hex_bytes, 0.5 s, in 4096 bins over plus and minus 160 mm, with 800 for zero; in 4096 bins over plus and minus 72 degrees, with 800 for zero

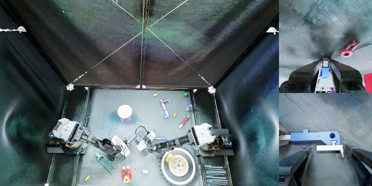R 24 1225 245, -48 71 51, 73 1 68, 64. L -60 1225 204, 37 86 35, -69 0 72, 9. Camera 1238, 2 90 44, 100 -2 0

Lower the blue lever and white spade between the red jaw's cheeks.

76D7645728437F07C3047800800800800800800FFF
